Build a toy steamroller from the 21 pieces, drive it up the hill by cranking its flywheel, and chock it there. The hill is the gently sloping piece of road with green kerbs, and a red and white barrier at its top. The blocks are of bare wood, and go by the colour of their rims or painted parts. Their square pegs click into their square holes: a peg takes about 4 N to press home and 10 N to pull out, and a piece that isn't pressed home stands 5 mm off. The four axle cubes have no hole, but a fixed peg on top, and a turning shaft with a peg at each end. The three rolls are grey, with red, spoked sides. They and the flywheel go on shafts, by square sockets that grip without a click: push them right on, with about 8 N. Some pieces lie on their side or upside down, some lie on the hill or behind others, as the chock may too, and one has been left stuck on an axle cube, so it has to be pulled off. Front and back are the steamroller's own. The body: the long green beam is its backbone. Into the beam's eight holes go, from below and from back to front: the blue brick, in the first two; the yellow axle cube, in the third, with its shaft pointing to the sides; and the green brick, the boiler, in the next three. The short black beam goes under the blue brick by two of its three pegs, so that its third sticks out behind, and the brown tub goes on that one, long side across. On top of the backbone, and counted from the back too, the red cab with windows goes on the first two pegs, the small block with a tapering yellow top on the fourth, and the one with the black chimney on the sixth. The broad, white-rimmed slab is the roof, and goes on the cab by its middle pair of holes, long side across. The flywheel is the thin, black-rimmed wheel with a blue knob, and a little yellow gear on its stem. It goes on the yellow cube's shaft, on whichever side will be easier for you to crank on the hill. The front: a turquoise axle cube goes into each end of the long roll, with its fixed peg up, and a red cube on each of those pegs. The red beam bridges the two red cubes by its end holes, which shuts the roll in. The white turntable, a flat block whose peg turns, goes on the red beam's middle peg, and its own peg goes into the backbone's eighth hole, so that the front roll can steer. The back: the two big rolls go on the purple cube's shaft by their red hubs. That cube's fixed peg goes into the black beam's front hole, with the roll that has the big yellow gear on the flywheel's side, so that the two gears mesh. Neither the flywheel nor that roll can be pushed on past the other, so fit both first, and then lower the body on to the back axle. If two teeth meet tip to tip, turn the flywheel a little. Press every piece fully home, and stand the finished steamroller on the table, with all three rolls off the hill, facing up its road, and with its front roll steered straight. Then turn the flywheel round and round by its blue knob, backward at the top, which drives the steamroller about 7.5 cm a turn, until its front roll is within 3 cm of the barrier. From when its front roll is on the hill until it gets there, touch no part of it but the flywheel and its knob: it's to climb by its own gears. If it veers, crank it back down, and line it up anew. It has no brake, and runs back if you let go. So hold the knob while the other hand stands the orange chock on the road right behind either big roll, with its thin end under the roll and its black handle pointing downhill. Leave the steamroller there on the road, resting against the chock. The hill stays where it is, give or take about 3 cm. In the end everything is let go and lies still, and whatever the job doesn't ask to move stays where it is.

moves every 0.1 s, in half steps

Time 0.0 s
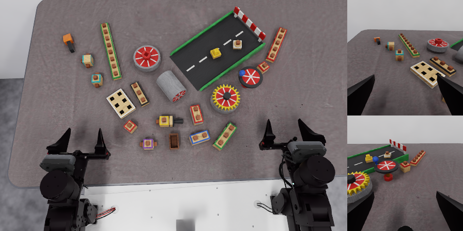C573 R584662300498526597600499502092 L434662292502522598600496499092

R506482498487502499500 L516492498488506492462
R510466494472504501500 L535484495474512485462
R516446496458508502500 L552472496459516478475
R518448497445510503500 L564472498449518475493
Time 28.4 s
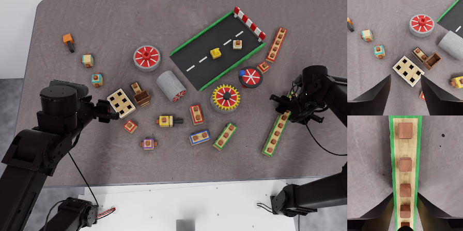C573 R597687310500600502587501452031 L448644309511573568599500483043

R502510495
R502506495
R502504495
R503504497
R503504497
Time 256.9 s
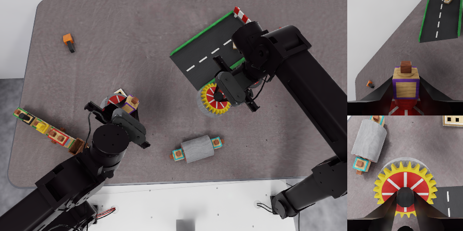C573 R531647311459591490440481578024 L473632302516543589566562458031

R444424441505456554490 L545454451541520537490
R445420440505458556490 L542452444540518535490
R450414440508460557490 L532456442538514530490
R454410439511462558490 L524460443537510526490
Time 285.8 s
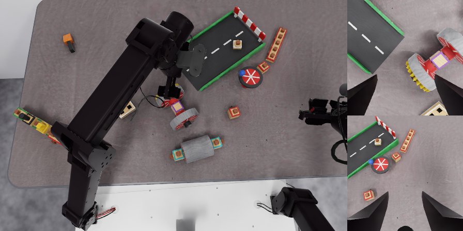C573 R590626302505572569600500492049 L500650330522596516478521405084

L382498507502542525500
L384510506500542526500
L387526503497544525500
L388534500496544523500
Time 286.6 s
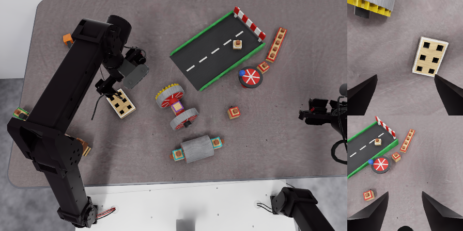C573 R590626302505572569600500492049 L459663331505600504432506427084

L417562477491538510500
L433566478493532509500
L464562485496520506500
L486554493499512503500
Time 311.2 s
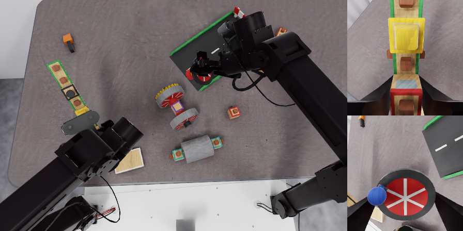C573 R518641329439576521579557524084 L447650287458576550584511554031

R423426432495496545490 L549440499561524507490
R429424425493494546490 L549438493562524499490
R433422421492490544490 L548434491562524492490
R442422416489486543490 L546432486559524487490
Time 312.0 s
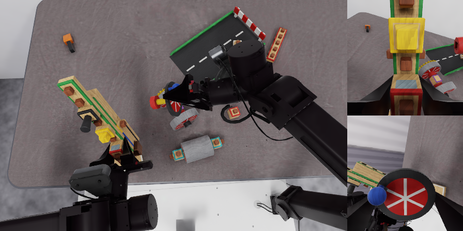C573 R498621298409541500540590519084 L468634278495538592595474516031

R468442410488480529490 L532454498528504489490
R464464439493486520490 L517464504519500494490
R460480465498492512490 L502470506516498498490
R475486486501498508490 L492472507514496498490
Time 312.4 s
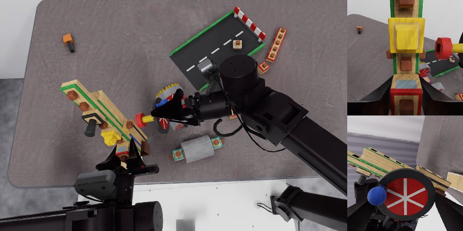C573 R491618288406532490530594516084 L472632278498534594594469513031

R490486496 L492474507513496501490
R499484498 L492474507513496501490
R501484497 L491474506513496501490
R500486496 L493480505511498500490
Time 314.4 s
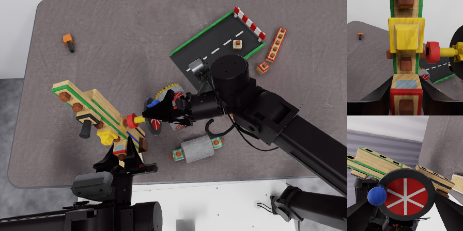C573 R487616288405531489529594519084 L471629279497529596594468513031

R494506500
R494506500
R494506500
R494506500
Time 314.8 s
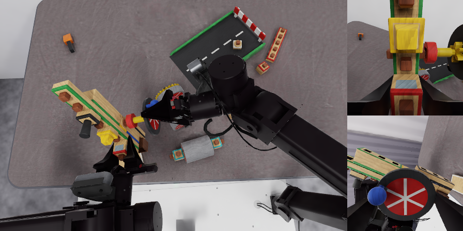C573 R487617288406531489529594519084 L471629279497529596594468513031

R494506502
R496504502
R498504501
R498504501
R499504503
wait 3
R494506496 L504498500
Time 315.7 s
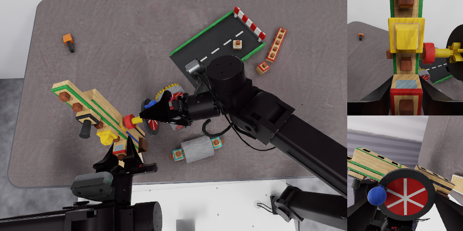C573 R486617288406531489529594519084 L471629279496529596594469513031

R489510494 L509496501501502497490
R484514492499498498490 L514494498502504495490
R480518487 L521492498503504492490
R482518488 L519492499501504493490
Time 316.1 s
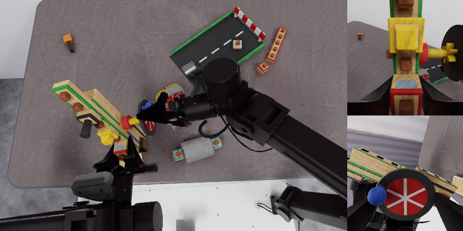C573 R484618288405531489528594519084 L471629279497529596594469513031

R489516489497496497490 L519490499503504492490
R488520486496494495490 L523488497503504490490
R490520485496494495490 L523488497503504490490
R490518485496496495490 L523490497503504490490
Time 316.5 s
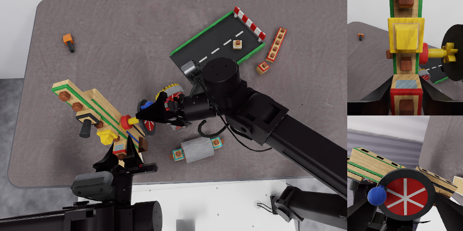C573 R484618288405531489528594519084 L471629279496529596594469513031

R493514488 L519492499503504492490
R496510491498498496490 L514494498502502495490
R498506494499498498490 L510496498
R498504494 L506496500501502497490
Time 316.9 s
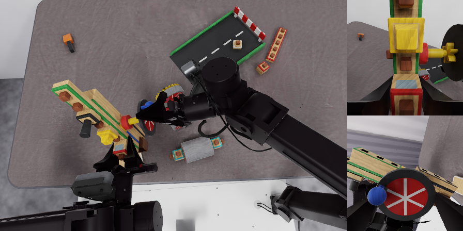C573 R484618288406531489528594519084 L471629279496529596594469513031

R500500496502498499490 L504498498500502500490
R502498499502500499490 L500500500
hold
hold
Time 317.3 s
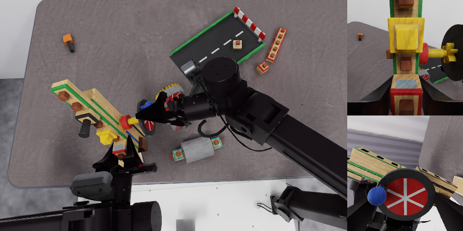C573 R484618288406531489528594519084 L471629279497529596594469512031

hold
hold
R502500499500500500514
R501500497500500500509
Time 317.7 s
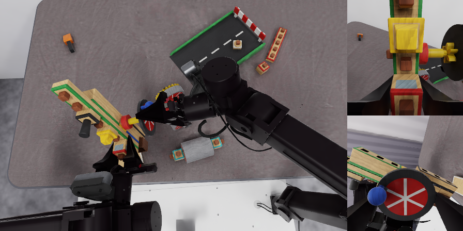C573 R484618288406531489529594520084 L471629279497529596594469512031

R501500497500500500508
hold
hold
hold
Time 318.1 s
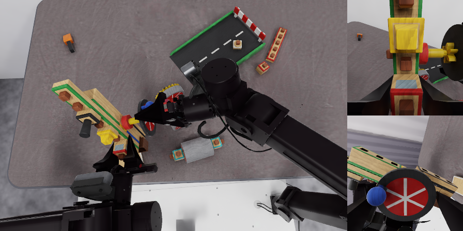C573 R484618287406531489529594520091 L471629279497528596594469512031

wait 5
R531490507 L483510511488492507490
R562482514 L467518524478486515490
R550506544504506479462 L446528533463484521490
R518536566506512461462 L435530537455484523490
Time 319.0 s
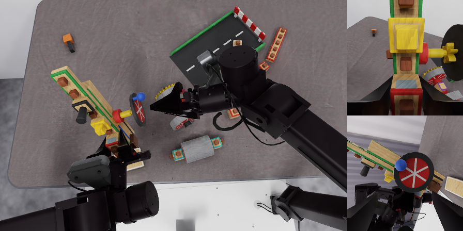C573 R491615293407536493534592521069 L463633284484543589595481526031

R499574572507512448476 L430528535447490519490
R495592567506510441495 L428526531446496516490
R502594558509504438500 L427516527448506506490
R507594549511500437500 L428506525452514500490
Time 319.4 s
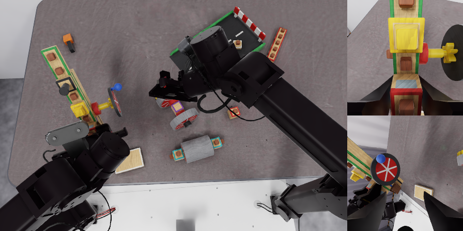C573 R490629306425566501565573523055 L446638289473569568593500536031

R518594538509494436500 L434486523469524493490
R526594533508492434500 L438472523481530490490
R538592524508486434500 L447454524497534493490
R547590520507482432500 L456444524510538494490
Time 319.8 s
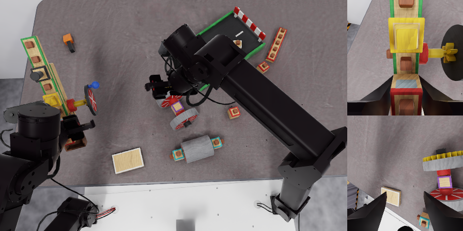C573 R492644313455589502585542532055 L430634290481579559596503527031

R553586513503478434500 L473444519517534495490
R558584509501474433500 L484448519519530499490
R555582503500476442500 L503462518516522498490
R552580500499478451500 L515474520516516496490
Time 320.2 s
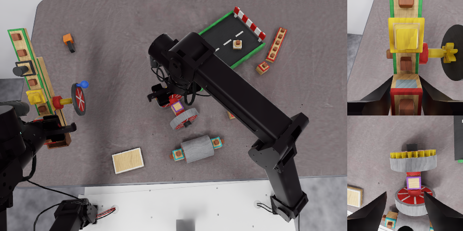C573 R500658315489599501588510546055 L424630290486577563598504517031

R533570497499486470500 L518478518515512494490
R518564497498494484500 L516478519512510493490
R506538500500500494500 L516480519512508493490
R503514501 L516480519512508493490
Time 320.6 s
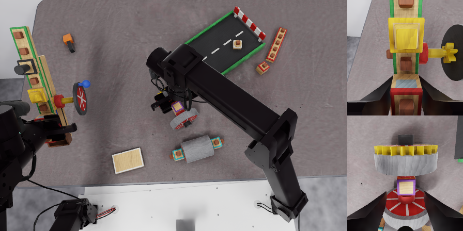C573 R503668314498600499586502550055 L425629291488576565599503514031

R504502500 L512482514510506494490
R508500499 L507488508507504495490
R508502499 L503494503
R507502497
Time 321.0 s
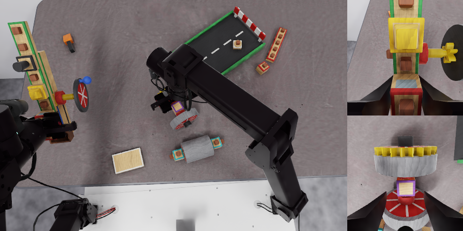C573 R503668315498600500586502550055 L426627293492573567599500512031

R506502498
R506502498
hold
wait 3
R500516500500498500500
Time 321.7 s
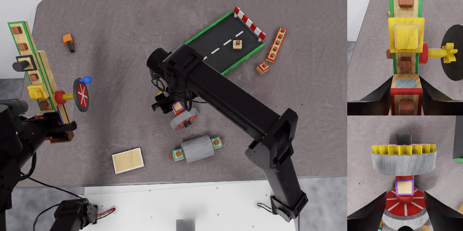C573 R503668314499600500586501550055 L426627293492573568599500512031

R498530501
R494530502
R493526505
R495522504
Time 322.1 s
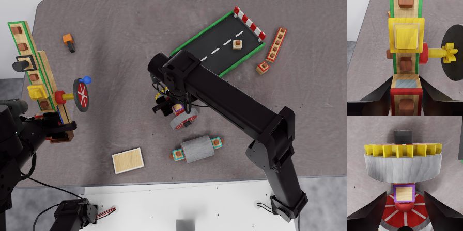C573 R504674314500600499586501550055 L426627293492573568599500512031

R497520503
R496516502
R496514502
R495508504
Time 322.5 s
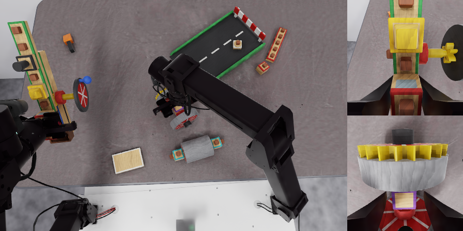C573 R504677314500600499586501550055 L426627293492573568599500512031

R495508504
R497512503
R496510502
R496506502
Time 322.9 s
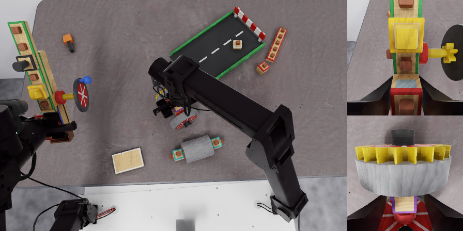C573 R504679314499600499586501550055 L426627293492573568599500512031

R497502503
R498502501500498500460
R498502501500498500460
R498502501500498500460
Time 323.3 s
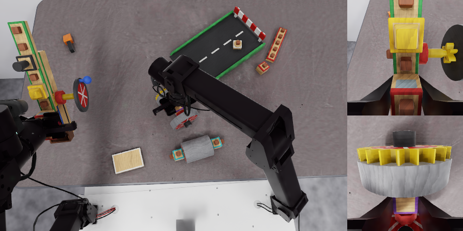C573 R503678314499600500586501550031 L426627293492573568599500512031

R500502500500498500470
R500502500500498500470
R500502500500498500470
hold
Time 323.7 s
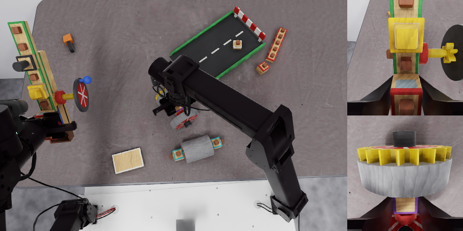C573 R503678314499600500586501551031 L426627293492573568599500512031

hold
hold
hold
R498468501
R497436503
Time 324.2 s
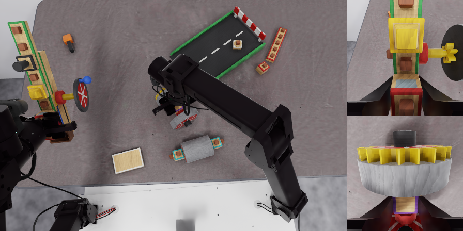C573 R503676315499600499586501552031 L426627293492573568599500512031

R486410508504504520490 L516502513504500490490
R476404514507506543490 L534504525510502477490
R468410517510504561490 L556504538516504459490
R459414525514502572490 L570502540516506450490
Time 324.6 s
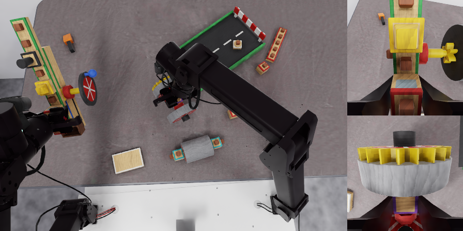C573 R501664316477597503585518549031 L433628297504569572598483511031

R460414523519498574490 L579498539516508444490
R458410519523494577490 L579494535513508443490
R470400510527488577490 L580492526511510442490
R474392504532484578490 L582488521509514442490
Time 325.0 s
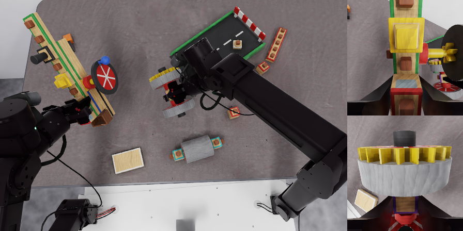C573 R499654318442580511572544554031 L447628303531557576586450503031

R485386491535480576490 L583488512505518442490
R492382481538478573490 L584484505503520443490
R502382467543474569490 L584486494498524442490
R511384457546472566490 L581484487495526444490
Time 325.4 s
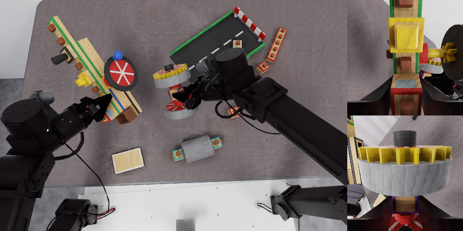C573 R502642313416552517548555568031 L461627304557542571563423494031

R520392442548468560490 L579484477492530447490
R526398436551468557490 L576482469490532450490
R532408424553468552490 L571486458487536451490
R537416416556468547490 L568486451484538455490
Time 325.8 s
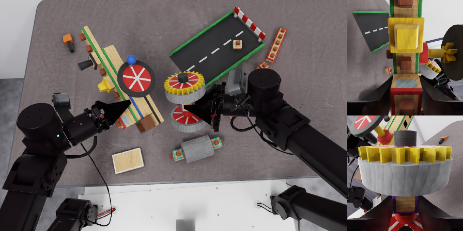C573 R509634301404524513523548585031 L475626298580525555535407492031

R540428408556468542490 L562488440481542458490
R543440403556468538490 L557490434480544463490
R540454406554470532490 L551496428476544469490
R537464411552474526490 L545498424476546473490
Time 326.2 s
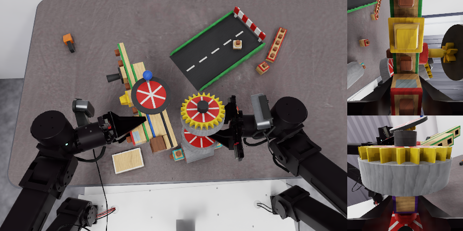C573 R516630287400505502504530595031 L484625288594512533514401498031

R512468435542482518490 L540502428476542477490
R490470454531486513490 L537504431478540483490
R488472481522494511490 L541502457487526490490
R497476493514498507490 L544502480494512496490
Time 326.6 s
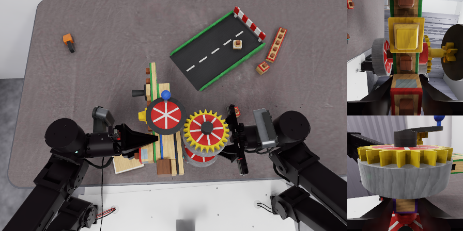C573 R516630277400499493493516598031 L492625276600503507503400509031

R502474499511500506490 L527502498
R501474497511500506490 L510502504
R501474497511500506490 L502502504
R501474497511500506490 L502504504
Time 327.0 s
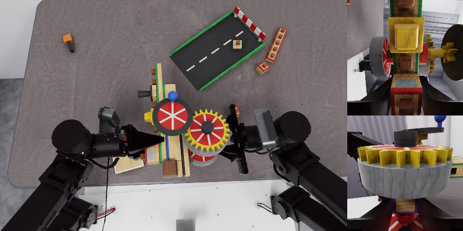C573 R516629277400499493493514599031 L494625275600503507502401510031

R501478497509500505490 L501504502
R501486497506500504490
R499494498
hold
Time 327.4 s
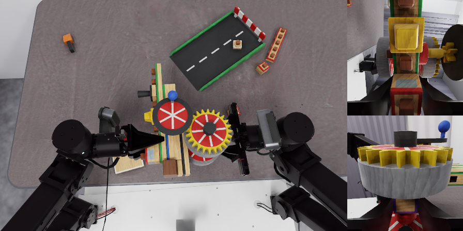C573 R516626277400497493492510599031 L494625276600503508502401510031

hold
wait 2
R495502504
R489504505
R485504506499502503490
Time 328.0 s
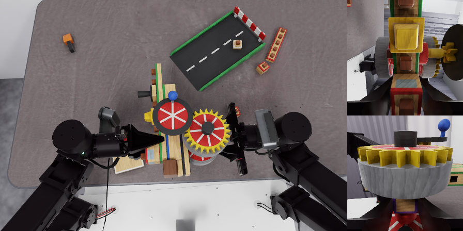C573 R515627277400497493493510599031 L494626276600503508503401510031

R490500506
R497498503
hold
hold
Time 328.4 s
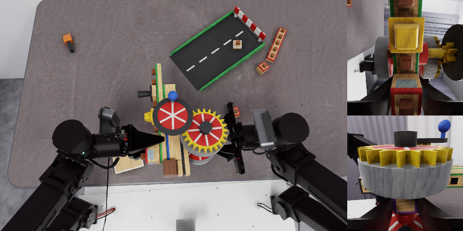C573 R514627278400496493493510599031 L494626276600503508503401510031

hold
R498500501499502498490
R496502502
R494502502
R494500500
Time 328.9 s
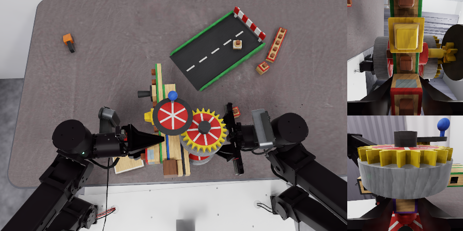C573 R514627278400496494494511599031 L494626276600503508503401510031

R494500500
R494500500
R494500500
R494498500
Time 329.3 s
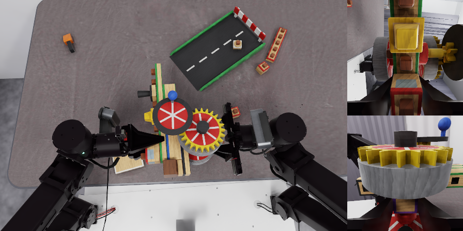C573 R513627278400496494494511599031 L494626276600503508503401510031

R494500500
R496500502
hold
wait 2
R496500500502500499490
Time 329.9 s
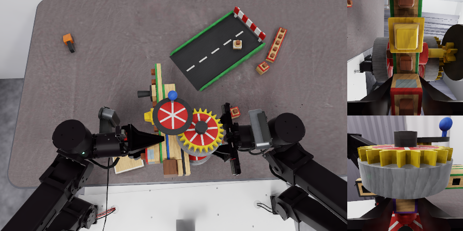C573 R512627278400496494494511599031 L494626276600503508503401510031

R491500499504498498490 L501498497
R489500500 L501500497500502500490
R487500499 L503500497
R491500499 L504500494
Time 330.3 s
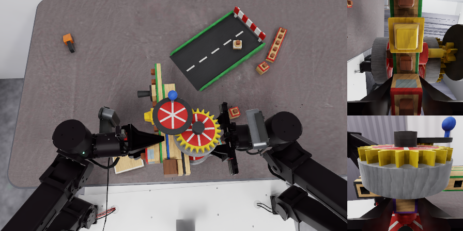C573 R511627277400497493493510599031 L495626276600503508503401510031

R493498499 L504500494500504500490
R496500502 L503500497
R496500502 L503500497
R497500503 L501498497
R500500504 L500498500
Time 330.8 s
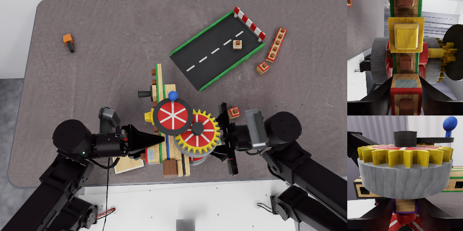C573 R510627277400497493493509599031 L495626276600503507503401510031

R500500506
R500500506500504500490 L500498500500500500490
R500498504
R500498504
R500500506
R500500506
R500500506
R500500504
R500500504
R500500504
